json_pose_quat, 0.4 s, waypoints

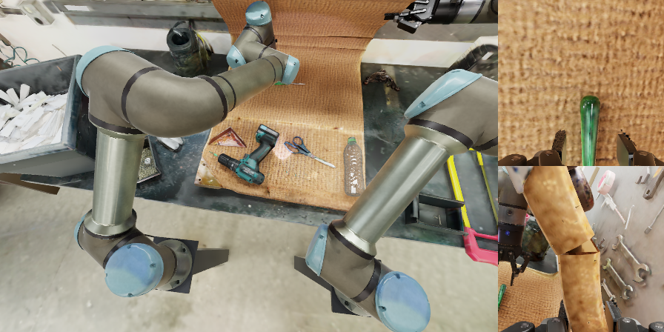R 852 -376 304, 31 93 -21, 89 -20 42, 32. L 787 6 71, 21 -17 -96, 98 1 21, 45. Camera 77 1 748, 38 9 -92, 10 -99 -6
{"right": {"position": [0.852, -0.376, 0.304], "rotation": [0.246, -0.516, -0.581, -0.579], "gripper": 0.032}, "left": {"position": [0.787, 0.006, 0.071], "rotation": [0.136, 0.704, 0.698, 0.014], "gripper": 0.045}}

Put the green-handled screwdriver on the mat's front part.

{"right": {"gripper": 0.000}, "left": {"position": [0.793, 0.001, 0.044], "rotation": [0.136, 0.700, 0.702, 0.010]}}
